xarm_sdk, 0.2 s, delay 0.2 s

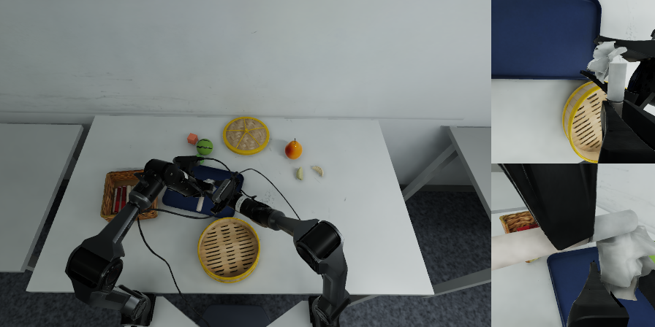R 363 84 162, 54 80 -26, 84 -54 9, 42. L 313 104 222, 19 -34 -92, -16 -94 31, 14. Camera -103 -31 1045, 54 -1 -84, 1 -100 2
right.set_servo_cartesian([362.9, 84.3, 161.8, 161.8, -74.1, 74.9])
right.set_gripper_position(361)
left.set_servo_cartesian([312.5, 104.3, 222.5, 161.3, -13.6, -5.1])
left.set_gripper_position(118)

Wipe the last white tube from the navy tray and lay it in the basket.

right.set_servo_cartesian([366.7, 30.9, 145.8, 159.2, -74.9, 72.1])
right.set_gripper_position(324)
left.set_servo_cartesian([320.3, 130.4, 213.2, 162.2, -13.0, -3.7])
left.set_gripper_position(0)
